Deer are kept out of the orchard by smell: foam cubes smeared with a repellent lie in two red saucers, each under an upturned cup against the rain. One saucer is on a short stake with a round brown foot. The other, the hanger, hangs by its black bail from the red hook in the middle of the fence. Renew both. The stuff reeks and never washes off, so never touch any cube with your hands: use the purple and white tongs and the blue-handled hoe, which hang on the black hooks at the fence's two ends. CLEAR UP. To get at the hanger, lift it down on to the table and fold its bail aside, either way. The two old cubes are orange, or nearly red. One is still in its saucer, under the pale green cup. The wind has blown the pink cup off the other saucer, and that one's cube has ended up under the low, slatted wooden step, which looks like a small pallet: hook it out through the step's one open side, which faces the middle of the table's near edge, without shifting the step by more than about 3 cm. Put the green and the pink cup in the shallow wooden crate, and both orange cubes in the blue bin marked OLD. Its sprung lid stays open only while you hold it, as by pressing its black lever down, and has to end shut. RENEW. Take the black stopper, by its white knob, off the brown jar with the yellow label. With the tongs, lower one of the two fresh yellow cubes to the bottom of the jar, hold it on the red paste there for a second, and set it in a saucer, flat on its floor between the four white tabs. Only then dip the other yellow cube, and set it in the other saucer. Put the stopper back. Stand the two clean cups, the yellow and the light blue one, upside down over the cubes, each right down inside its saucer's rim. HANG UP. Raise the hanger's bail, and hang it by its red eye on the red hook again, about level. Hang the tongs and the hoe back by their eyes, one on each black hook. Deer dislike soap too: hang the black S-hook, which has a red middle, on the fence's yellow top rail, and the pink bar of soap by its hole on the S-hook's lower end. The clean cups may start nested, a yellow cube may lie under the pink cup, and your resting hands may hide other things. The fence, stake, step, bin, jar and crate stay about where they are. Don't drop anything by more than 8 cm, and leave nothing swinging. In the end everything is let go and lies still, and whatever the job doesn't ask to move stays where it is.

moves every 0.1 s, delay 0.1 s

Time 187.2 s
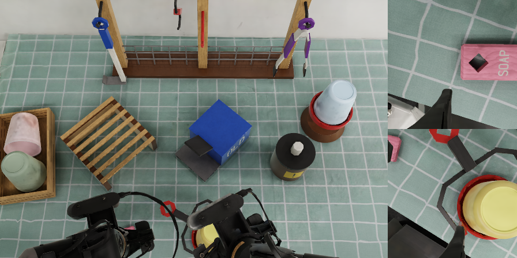C565 R509684284479592534587501550076 L459700282495598519595499531083

L496502499
L495502499
L495502499
L495502499
L496501499
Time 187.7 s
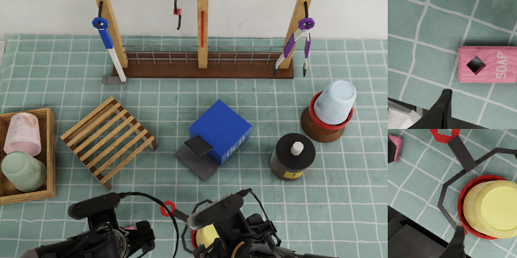C565 R509684284479592534586501550076 L459701282495598520595499531083

L497501500
L498500500
hold
hold
hold
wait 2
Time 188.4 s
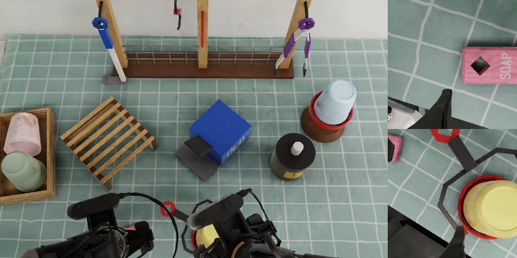C565 R509684284479592534586501550076 L458701282494598520595500531083

L499507503504500502500
L498514506509500504500
L498524510511500503500
L499530513511500501500
L502528512507500499500
L504524509504500498500
